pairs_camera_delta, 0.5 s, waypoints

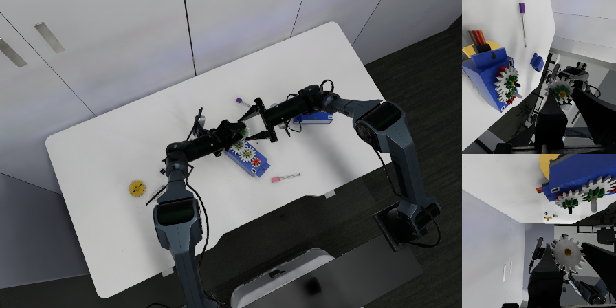R 46 -76 1113, -87 39 31, 35 92 -17, 58. L 27 -69 1102, 80 -33 50, 21 -63 -75, 38. Camera 1229, 2 -26 -96

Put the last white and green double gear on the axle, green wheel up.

R: rotation rx=+0.0 ry=+0.0 rz=+0.0 grip=-15 | L: position x=+0 y=-1 z=+0 rotation rx=-0.1 ry=+0.1 rz=+0.3 grip=-26
